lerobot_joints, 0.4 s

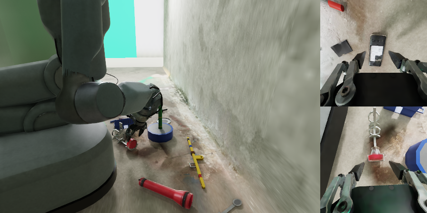R joints -72 66 -6 100 -45 -14 -67, 185 -15 78, -10 42 -90, 97 25 0, 73. L joints 10 -10 98 -83 -24 5 13, 132 552 55, 0 0 -100, -95 -31 0, 67. Camera -104 -749 558, 49 79 -36, 85 -52 0
{"right_j1.pos": -72.1, "right_j2.pos": 65.9, "right_j3.pos": -6.3, "right_j4.pos": 99.7, "right_j5.pos": -45.4, "right_j6.pos": -14.4, "right_j7.pos": -67.4, "right_grip.pos": 72, "left_j1.pos": 9.8, "left_j2.pos": -9.6, "left_j3.pos": 98.4, "left_j4.pos": -82.5, "left_j5.pos": -23.6, "left_j6.pos": 5.1, "left_j7.pos": 13.2, "left_grip.pos": 66}

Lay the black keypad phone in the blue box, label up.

{"right_j1.pos": -72.1, "right_j2.pos": 65.9, "right_j3.pos": -6.3, "right_j4.pos": 99.7, "right_j5.pos": -45.4, "right_j6.pos": -14.4, "right_j7.pos": -67.4, "right_grip.pos": 73, "left_j1.pos": 9.6, "left_j2.pos": -9.4, "left_j3.pos": 99.2, "left_j4.pos": -80.8, "left_j5.pos": -18.5, "left_j6.pos": 2.0, "left_j7.pos": 13.9, "left_grip.pos": 67}
